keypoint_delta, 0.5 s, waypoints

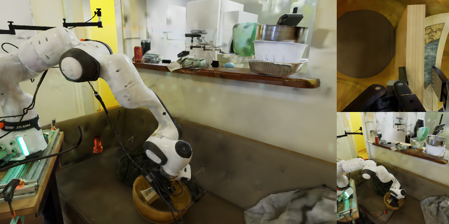R -44 646 847, -28 83 48, -68 -53 52, 32. Camera 780, 0 31 95, 100 0 0

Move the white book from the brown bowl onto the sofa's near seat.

R499507504498498502503503497
